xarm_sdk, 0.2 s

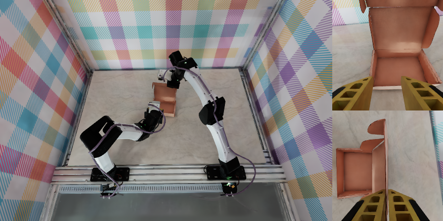R 478 -17 169, 24 37 -89, 97 -15 20, 1. L 354 63 88, 89 -16 -43, -18 -98 -1, 40. Camera -162 0 963, 50 0 -86, -1 -100 -1
right.set_servo_cartesian([477.9, -17.0, 169.5, 167.2, -23.5, 86.5])
right.set_gripper_position(8)
left.set_servo_cartesian([353.6, 63.3, 88.4, -178.8, -64.5, -11.3])
left.set_gripper_position(363)

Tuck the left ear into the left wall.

right.set_servo_cartesian([477.9, -16.9, 169.4, 167.2, -23.4, 86.7])
right.set_gripper_position(0)
left.set_servo_cartesian([320.4, 58.9, 65.1, -177.8, -60.9, -10.7])
left.set_gripper_position(423)
